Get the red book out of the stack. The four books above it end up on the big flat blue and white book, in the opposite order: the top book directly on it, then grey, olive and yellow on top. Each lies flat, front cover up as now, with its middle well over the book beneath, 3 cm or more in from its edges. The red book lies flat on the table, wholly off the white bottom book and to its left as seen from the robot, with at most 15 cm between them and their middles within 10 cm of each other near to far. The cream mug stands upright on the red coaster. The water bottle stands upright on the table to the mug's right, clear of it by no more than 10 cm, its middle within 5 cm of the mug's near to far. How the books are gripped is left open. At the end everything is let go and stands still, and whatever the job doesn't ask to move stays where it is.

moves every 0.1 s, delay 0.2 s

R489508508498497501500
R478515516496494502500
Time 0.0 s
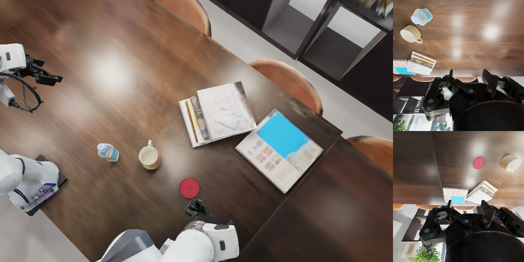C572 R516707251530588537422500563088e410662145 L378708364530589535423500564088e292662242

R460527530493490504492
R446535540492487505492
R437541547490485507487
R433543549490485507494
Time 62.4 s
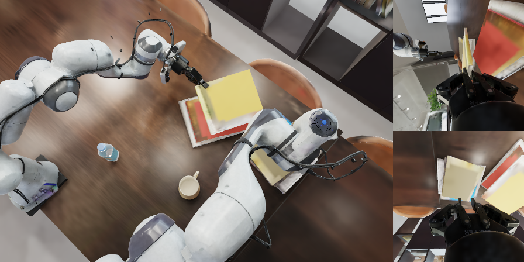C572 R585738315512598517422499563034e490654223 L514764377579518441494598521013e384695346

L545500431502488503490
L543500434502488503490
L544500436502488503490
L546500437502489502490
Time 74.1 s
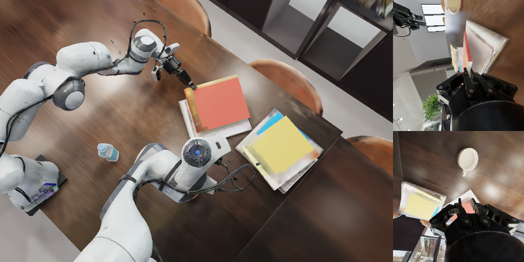C572 R506745301507598520405500533034e445635194 L498781386570521432494597523010e380710353

R500498501
hold
hold
hold
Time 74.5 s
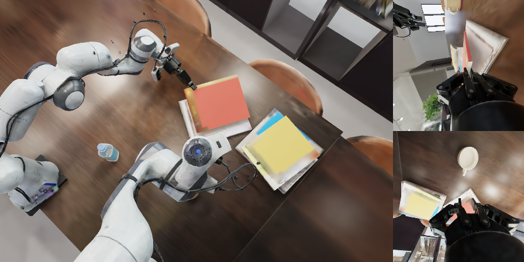C572 R506745301507598521405500532034e445635195 L498781386571521432494597523010e379710353

hold
L487500506500498500490
L474500513500496500490
L454499522500493501490
L436497527499492501490
L424494530499490501490
L419490528499490501490
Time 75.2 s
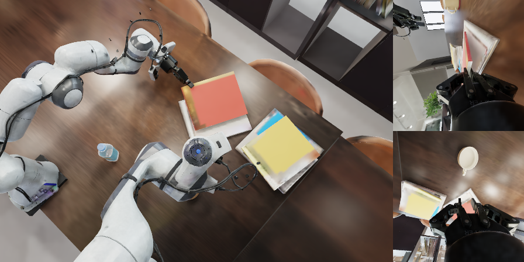C572 R506744302507598521405500532034e445635195 L495782389572520434494597523010e378710354

L419489523499490501490
L421488519499491502490
L423489517499491502490
L424489516499491501490
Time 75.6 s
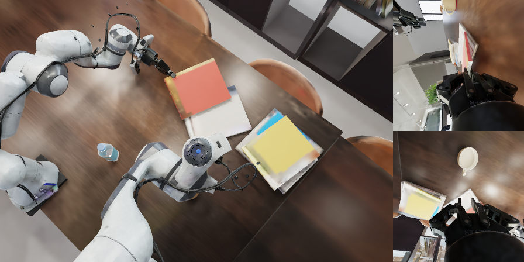C572 R506745301507598520405500532034e445635195 L471783404580521443491597523010e366699359

L424489517498491501490
L424490518498491500490
R483499501500498500500 L425491518498491500490
R466498503500495500500 L428492518498491500490
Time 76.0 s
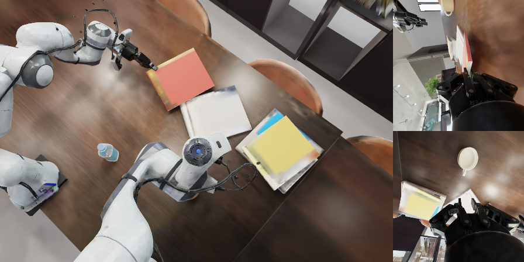C572 R506745301507598520405500532034e445635195 L452782412584521451489597522010e358692360

R439497505500491500509 L442500511499493500490
R418494504500488500509 L456507505499495500490e476492502
R405492501501487499512 L475517496500497501490e486498502
R401491496501487498500 L488524491502499502490
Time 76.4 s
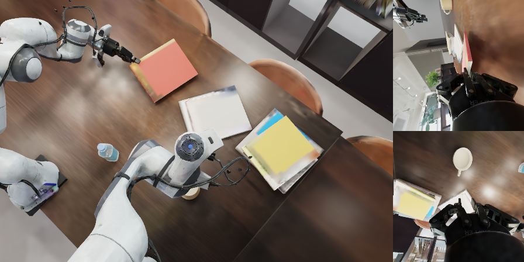C572 R496745304504598520404498526038e444635194 L430783422589521460486597521010e348689362

R403491494501487497508 L497527488510501509530
R405492493502487498505 L501528487518501515530
R408493494502487498509 L498524490520501517537
R410495495502487498500 L494521489519502519526
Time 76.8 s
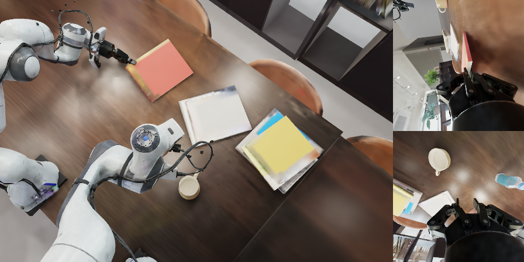C572 R465743308500598520401498510048e437636188 L425789424590524464484595525016e346689363

R410495497501487498508 L484511495513502515513
R410495499501487499500 L473505502507503511500
R413495503501488500508 L465490509504503508500
R415496506501488500500 L460480515502503507500
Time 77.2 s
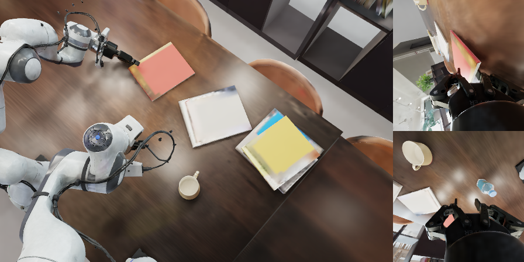C572 R439742308498598520400499496055e434637184 L428794425587539470474588539048e350685360

R434511510501491501505 L459458520501503506500
R451526513500493501500 L459441522499502506500
R474539517500496501500 L462442519498502507500
R489546519 L466449515498501508500
